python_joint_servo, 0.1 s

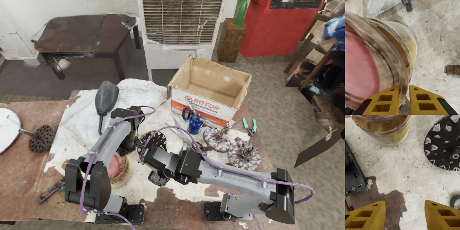R joints 69 77 66 -50 3 6, 128 70 193, 23 42 -88, 88 -48 0, 39. L joints -14 89 71 -83 -12 -49, 223 210 148, -13 25 -96, 54 -79 -28, 7. Camera -83 20 899, 56 -2 -83, -2 -100 1
right.servo_j([1.197, 1.345, 1.153, -0.881, 0.061, 0.112])
right.gripper.move(0.039)
left.servo_j([-0.243, 1.546, 1.240, -1.452, -0.214, -0.859])
left.gripper.move(0.007)

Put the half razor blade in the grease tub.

left.servo_j([-0.255, 1.567, 1.243, -1.467, -0.201, -0.869])
left.gripper.move(0.000)
